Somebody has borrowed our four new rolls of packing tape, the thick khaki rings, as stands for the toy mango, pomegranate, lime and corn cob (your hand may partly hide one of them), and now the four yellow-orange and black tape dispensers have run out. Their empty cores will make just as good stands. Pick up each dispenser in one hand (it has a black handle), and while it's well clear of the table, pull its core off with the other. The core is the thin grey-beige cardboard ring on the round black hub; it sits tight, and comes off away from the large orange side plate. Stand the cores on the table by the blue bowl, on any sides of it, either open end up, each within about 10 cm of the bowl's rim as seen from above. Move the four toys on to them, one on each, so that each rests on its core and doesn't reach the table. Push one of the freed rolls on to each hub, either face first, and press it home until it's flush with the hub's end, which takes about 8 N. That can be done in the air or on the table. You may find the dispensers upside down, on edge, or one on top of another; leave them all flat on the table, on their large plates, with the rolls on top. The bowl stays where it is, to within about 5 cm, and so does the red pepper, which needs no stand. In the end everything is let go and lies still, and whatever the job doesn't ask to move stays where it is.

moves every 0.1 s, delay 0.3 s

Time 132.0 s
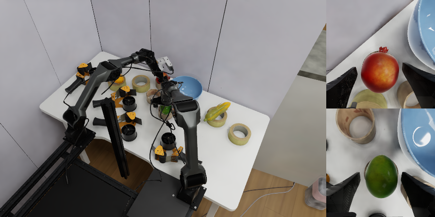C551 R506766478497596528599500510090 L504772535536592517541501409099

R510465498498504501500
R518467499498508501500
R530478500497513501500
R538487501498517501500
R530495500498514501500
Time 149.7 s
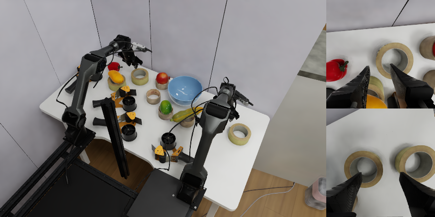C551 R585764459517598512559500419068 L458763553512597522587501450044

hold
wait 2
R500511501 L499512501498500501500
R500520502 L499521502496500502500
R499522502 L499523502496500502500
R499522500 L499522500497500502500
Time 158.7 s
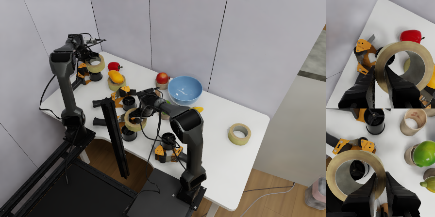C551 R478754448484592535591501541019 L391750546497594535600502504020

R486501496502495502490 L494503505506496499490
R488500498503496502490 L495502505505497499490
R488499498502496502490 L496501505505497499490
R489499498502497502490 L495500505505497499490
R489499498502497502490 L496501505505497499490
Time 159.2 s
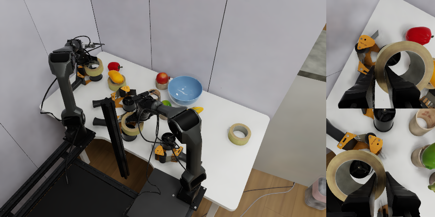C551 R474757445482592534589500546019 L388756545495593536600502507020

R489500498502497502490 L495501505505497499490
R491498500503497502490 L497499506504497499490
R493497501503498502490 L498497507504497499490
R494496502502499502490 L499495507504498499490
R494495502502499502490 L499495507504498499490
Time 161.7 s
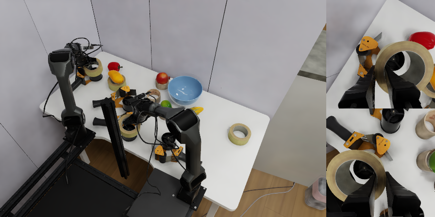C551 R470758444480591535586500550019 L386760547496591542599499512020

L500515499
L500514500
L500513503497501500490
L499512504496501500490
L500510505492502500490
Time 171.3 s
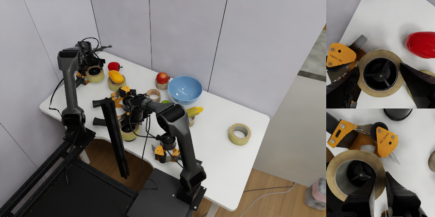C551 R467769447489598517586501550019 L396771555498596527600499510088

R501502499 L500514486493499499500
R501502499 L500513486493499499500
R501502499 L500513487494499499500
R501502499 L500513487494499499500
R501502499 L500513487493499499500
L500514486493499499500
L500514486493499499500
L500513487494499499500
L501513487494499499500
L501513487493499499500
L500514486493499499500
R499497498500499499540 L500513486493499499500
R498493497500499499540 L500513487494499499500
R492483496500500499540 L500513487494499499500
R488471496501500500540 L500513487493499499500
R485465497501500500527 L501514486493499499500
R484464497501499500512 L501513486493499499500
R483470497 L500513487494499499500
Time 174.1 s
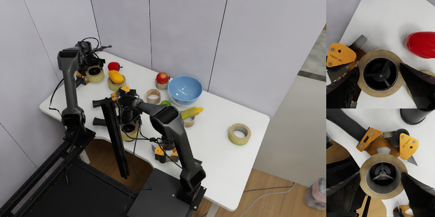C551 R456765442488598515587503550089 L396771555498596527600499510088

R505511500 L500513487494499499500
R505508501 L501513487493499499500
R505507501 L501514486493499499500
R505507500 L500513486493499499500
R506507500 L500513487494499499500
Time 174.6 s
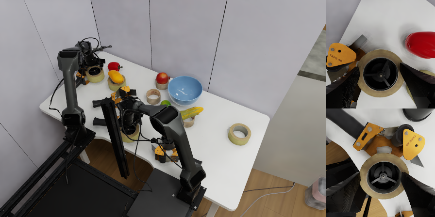C551 R456770441487598516587503550089 L396771555498596527600499510088

R507508500 L500513487494499499500
R508510498500499497500 L500513487493499499500
R509513497500499496500 L500514486493499499500
R509513496499500496500 L501513486493499499500
R510512496498500496500 L500513487494499499500
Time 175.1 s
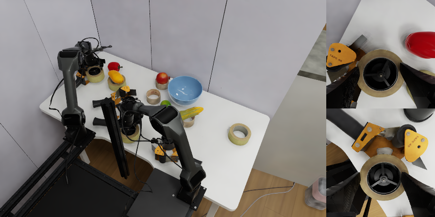C551 R455771442485597518586504550089 L396771555498596527600499510088

R510512495497500495500 L500513487494499499500
R511512494497500495500 L500513487493499499500
R511512495497500495500 L500514486493499499500
R511512495497500495500 L500513486493499499500
R511512494497500495500 L501513487494499499500
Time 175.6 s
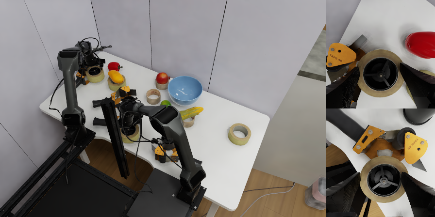C551 R455771442485597520586504550089 L396771555498596527600499510088

R511512494497500495500 L500513487494499499500
R511512494497500495500 L500513487493499499500
R511512495497500495500 L501514486493499499500
R511512495497500495500 L500513486493499499500
R511512495497500495500 L500513487494499499500
R511512494497500495500 L500513487494499499500
R511512494497500495500 L500513487493499499500
R511512495497500495500 L500514486493499499500
R512498498497501495500 L500513486493499499500
R512483501497501495500 L500513487494499499500
R513474504497501495500 L500513487494499499500
R521467512498503497500 L500513487493499499500
R528463520501506499500 L500514486493499499500
R528465521502505500500 L501513486493499499500
R532469521502506500500 L500513487494499499500
R537473521502506500500 L500513487494499499500
R542476521502507500500 L500513487493499499500
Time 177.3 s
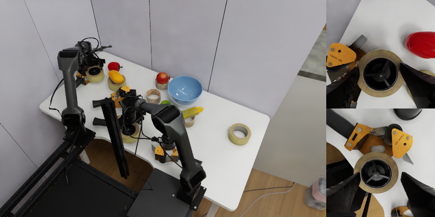C551 R462766445491598515589502545089 L396771555498596527600499510088

R533480516502505500500 L500514486493499499500
R535482512501505499500 L500513486493499499500
R539483511501506499500 L500513487494499499500
R545482511501507499500 L500513487494499499500
R537483510501505499500 L500513487493499499500
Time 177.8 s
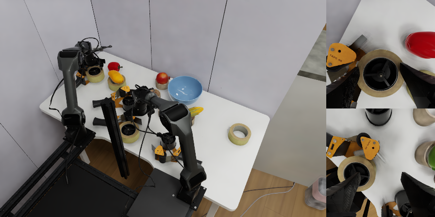C551 R475762452491598517593502536089 L396771555498596527600499510088

R538484508501505499500 L500514486493499499500
R541484507501506499500 L501513486493499499500
R546483506501507499500 L501513487493499499500
R538484505502506499500 L500513487494499499500
R538484503501505499500 L500513487494499499500
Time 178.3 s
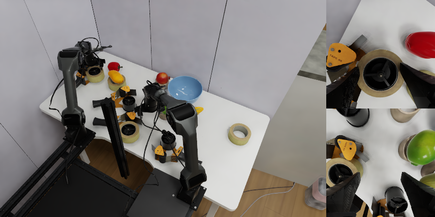C551 R489760456493598516596503527089 L396771555498596527600499510088

R541484502501506499500 L500513487494499499500
R546483502501507499500 L501513486493499499500
R539484501501506498500 L500514486493499499500
R539484498501506498500 L500514486493499499500
R542484496501506498500 L500513487494499499500
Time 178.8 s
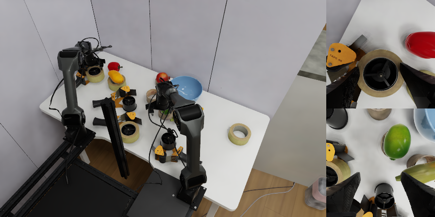C551 R504758458494598517599503516089 L396771555498596527600499510088

R547484494501507499500 L500513486493499499500
R538485495501506499500 L500513486493499499500
R537486494501506499500 L500513486493499499500
R540486493501507498500 L500513487494499499500
R545485491501508498500 L500513487494499499500
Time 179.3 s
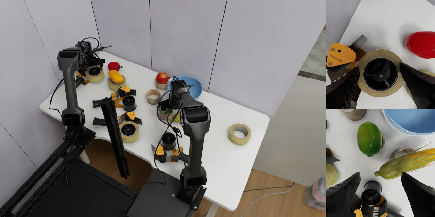C551 R520756458497598518600503504089 L396771555498596527600499510088

R537486493501506498500 L500513487493499499500
R538488493501506499500 L500514486493499499500
R541489493501507499500 L501513486493499499500
R546490492501508499500 L500513487494499499500
R536489494501506498500 L500513487494499499500
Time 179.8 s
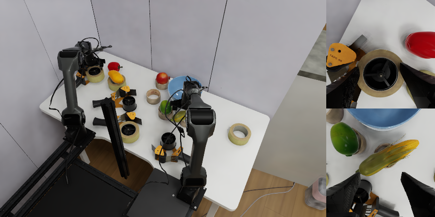C551 R533755456499598518600502493089 L396771555498596527600499510088

R535491495501506498500 L502501489493498499500
R539493496502507498500 L504488490493498499500
R546494496502509498500 L505476492493497499500
R537494498502507498500 L505475495496497499500
R536496498501507498500 L510469499500495499500
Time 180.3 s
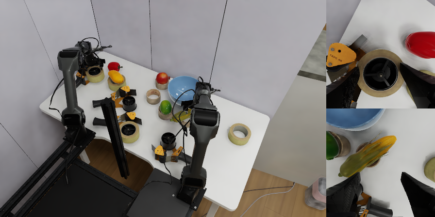C551 R548756454501599517598502481089 L396771554498597524599499511088

R540497498501507498500 L515464502503493500500
R546497498502508498500 L520458501503492500500
R538494499503506498500 L516460503504494500500
R538493498503506497500 L519463499504492500500
R540494496503507497500 L522466496504489500500
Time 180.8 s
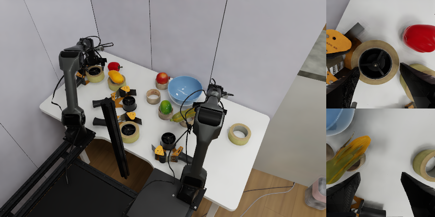C551 R563758451503599516595502469089 L401767550497599515598500518088

R546495494502509497500 L527466493504487500500
R538494495502507497500 L522469495504490500500
R537494494502506497500 L521472493505489500500
R540494491502507497500 L522474491505487500500
R546495488502508497500 L525475489505485501500
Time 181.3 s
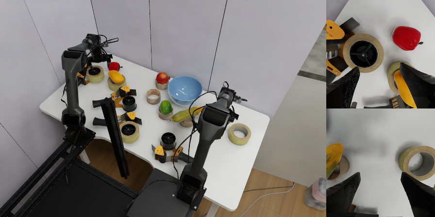C551 R577761448505599515590502457089 L410761548494599515595501531088

R537493491502506497500 L520478491504489500500
R536494489502506497500 L519480490504489500500
R538494487502507497500 L520482488504488500500
R542495484502508496500 L521483487505485501500
R536493487502506496500 L518484490505488501500
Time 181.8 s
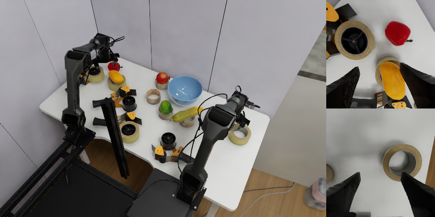C551 R590763444507599515585502447089 L420758544490598515589502545088

R531492488502505496500 L514484491505490500500
R528491489502504497500 L511484493505491500500
R526491490502503497500 L509483493505492500500
R524491491501503497500 L509483495505493500500
R520491493501502496500 L507483496504494499500
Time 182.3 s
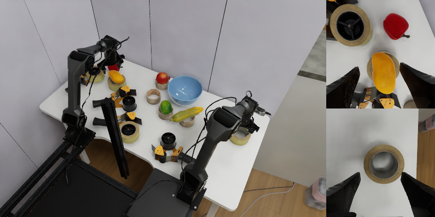C551 R602766438509599514579501438089 L427759539485598516581503558088

R518490494501501496500 L506484497504495499500
R516490495501501497500 L504484497504496499500
R516490495501501497500 L504484497503497500500
R516489495501501497500 L504483498504497500500
R515489495501501497500 L504483498504497500500
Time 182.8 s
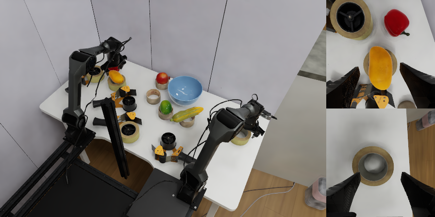C551 R607767434510598514576501435089 L431759537483597517577502564088

R513489496501500497500 L503483499504497499500
R511489498501500497500 L501483500503498499500
R509488499501499497500 L500483501503499499500
R508488500501499497500 L499483501503499499500
R508488500501499497500 L499483501503499499500
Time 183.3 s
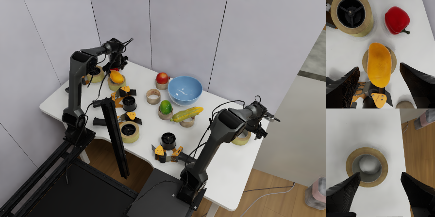C551 R610767433511599514574501433089 L432759536482597517575502567088

R508488500501499497500 L499483501503499499500
R506490499501499497500 L500486501
R503492499 L500490502
R502494499 L501494502
R501496499 L501497502
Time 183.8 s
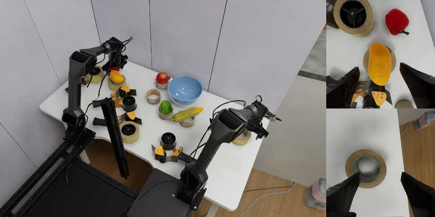C551 R611766433512598515574501433089 L432756536482597518574501567088

R500498499
hold
hold
hold
hold
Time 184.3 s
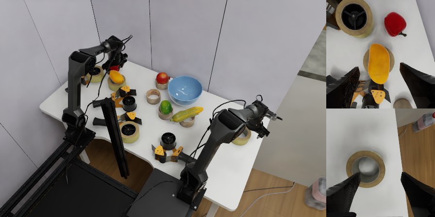C551 R612764433513598516575501433089 L432755536482596519574500567088

R501511499499500500460 L500513499500502500500
R503520499499500500460 L500523498500504500500
R503522499500500500471 L499526498500504500500
R502525499500500501490 L500525500500504500500
R501524499 L501523501
R500521500 L500523501
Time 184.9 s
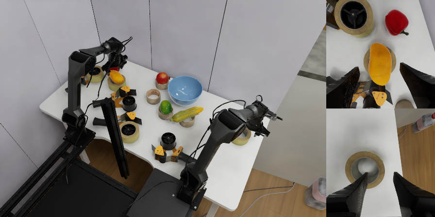C551 R612767433514598516575500434048 L432759535482596519575501566088

R500518500 L500520500
R499517500 L500518499
R499516500 L500516499
R499517500 L500516500
R498517500 L500517499
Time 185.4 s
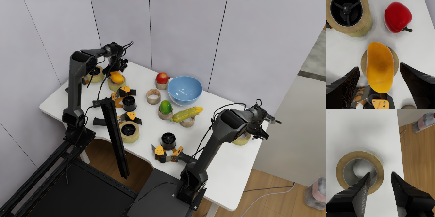C551 R613772433514598515575499434046 L432764535483596520577500564088

R498517500 L500517499
R498513500 L499514499
R498511500 L500511499
R498509500 L500509499
R498508500 L500508499
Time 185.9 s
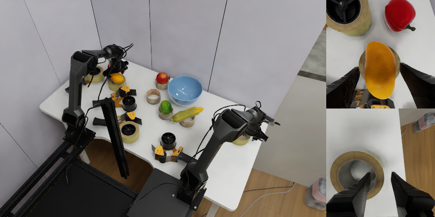C551 R613776433514598515576499434046 L432768536483596520577500564088

R498508500 L499508499
R498508500 L500508499
R498507500 L499506499
R499504500 L499504499
hold
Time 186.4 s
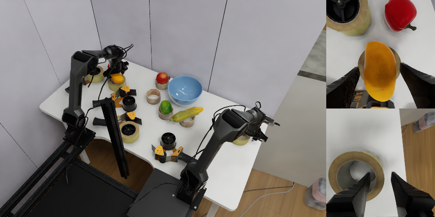C551 R613777433514598515575500434046 L432769536483596520577500564088

hold
hold
hold
R500500500500500500460 L500500500500500500460
R500500500500500500460 L500500500500500500460
R500500500499500500471 L500500500500500500464
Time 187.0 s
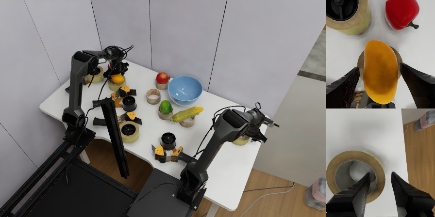C551 R613778433513598515575500434046 L432770535483596520577501564088

R500500500499500500482 L500500500500500500474
R500500500500500500482 L500500500500500500475
R499500500500500500482 L500500500500500500475
R499485501
R498470501
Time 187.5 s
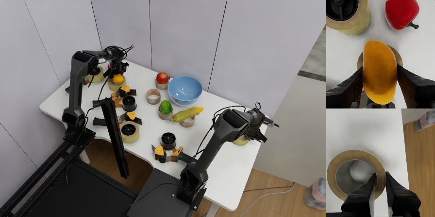C551 R613778433513598515575500434019 L432770535483596520577501564063

R498468501
R490458507502496499490 L501485499
R482453513503493498490 L503470499500501500490
R472456517504490498490 L512466497500505500490
R465462519504487498490 L522467495501508499490
R464469518504487499490 L528473493500510499490
R459476515503487501490 L533481490500512499490
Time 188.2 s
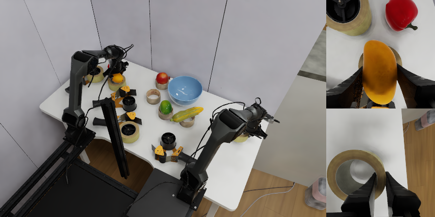C551 R608766434511598515578501437019 L432766536482596520577501563063

R457480513503487501490 L537485489500513499490
R455481513504486501490 L540487488500514499490
R466484510504490501490 L531488491500510498490
R466483508504490501490 L531492489500511499490
R462483507504488501490 L534495486500513499490
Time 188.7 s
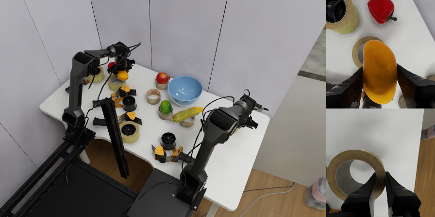C551 R592759440507598520588503452019 L445760532485596523587501550062

R456482507504486501490 L541495483499515499490
R464485506504489501490 L533496487499512499490
R464486504504489501490 L533496485499512499490
R460487502504488501490 L534497482499513500490
R455487502504486501490 L539497478499515500490
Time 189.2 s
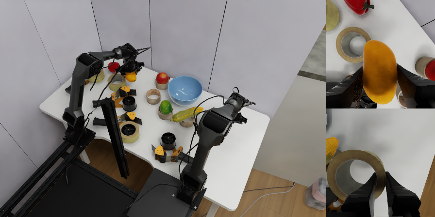C551 R578755442502597524594506467019 L458759528491596525594500534062

R465488503504489501490 L531497482500512500490
R466490501505489501490 L531497481500512500490
R462491499505488502490 L533497479500513499490
R456492498506486502490 L537497476500515499490
R466492500505489501490 L529497481499512500490
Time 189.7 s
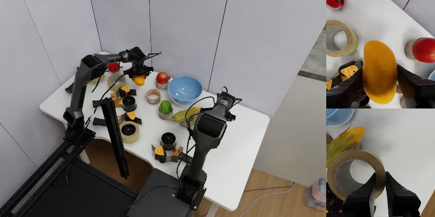C551 R564753442496597526598509482019 L470759521494596526598501519062

R467493498506489501490 L526500482499510500490
R464495496506488501490 L525503482499510499490
R458496493507486501490 L527505479500511499490
R468496496506489501490 L522504483500509499490
R469497494506489501490 L519507486500507499490
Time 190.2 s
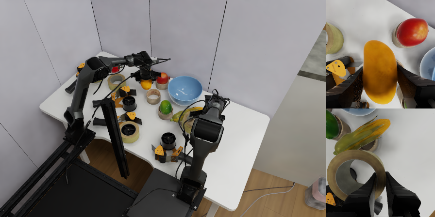C551 R549754439489596527599512499019 L481760513498596527600501503062

R467498492506488501490 L515511489500506499490
R464498489506487501490 L514513490500506499490
R470498491505490501490 L512511492500506499490
R476499494505492501490 L508510495500504499490
R481501496505494501490 L506508497
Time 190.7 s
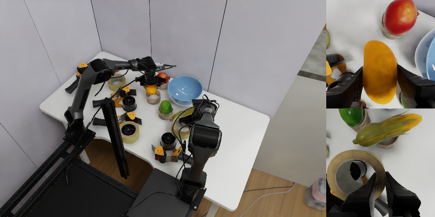C551 R535756434482594528598513517019 L488764507501596526600501494062

R484502497505494501490 L504507498
R487501498505495501490 L503506498
R489499499504496501490 L503505499
R490498500504497501490 L503504499
R490498500504497501490 L503503499
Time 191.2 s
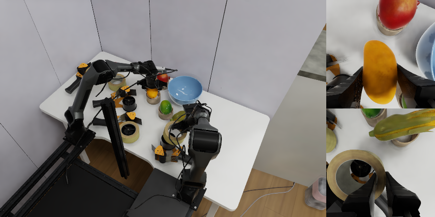C551 R527759430479594528595514527019 L489769506502597526600501491062

R491498500504497501490 L503503499
R491498499504497501490 L503503499
R493496500504498501490 L503502499
R495495502503499501490 L503501499
R496494504503500500490 L502501498
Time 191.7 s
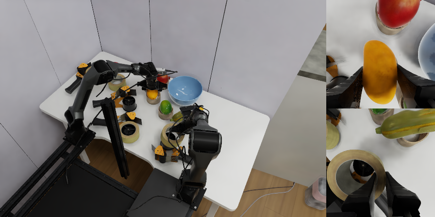C551 R524760428477593528594514531019 L489770506502597526600501491062

R497494504503500500490 L502501498
R497494504503500500490 L502501498
R499494504503500500490 L502501499
R499495503 L502501499
R499496502 L502501498
